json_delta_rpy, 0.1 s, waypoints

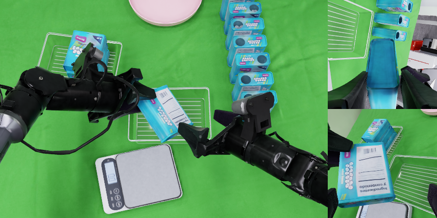R 289 -67 212, 63 64 -43, 40 -75 -52, 99. L 343 42 213, 15 -77 -61, 15 -60 79, 34. Camera 12 29 948, 38 -3 -92, -8 -100 0

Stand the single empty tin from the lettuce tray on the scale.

{"right": {"position": {"x": -12.6, "y": 14.3, "z": 15.0}, "rotation": {"roll": 1.9, "pitch": 0.3, "yaw": 3.9}, "grip": 1.00}, "left": {"position": {"x": -5.4, "y": -8.8, "z": 7.8}, "rotation": {"roll": -2.4, "pitch": 0.5, "yaw": -1.8}, "grip": 0.28}}
